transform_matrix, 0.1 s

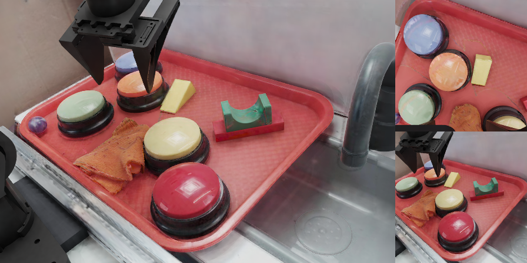R 211 34 88, 20 20 -96, 42 -90 -10, 74. Camera 28 -362 313, 46 64 -62, 72 -68 -16
matrix: 0.885 0.421 0.200 0.211 0.385 -0.902 0.195 0.034 0.262 -0.096 -0.960 0.088; gripper: 0.074

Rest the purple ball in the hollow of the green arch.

matrix: 0.967 0.205 0.149 0.179 0.191 -0.976 0.106 0.063 0.168 -0.074 -0.983 0.084
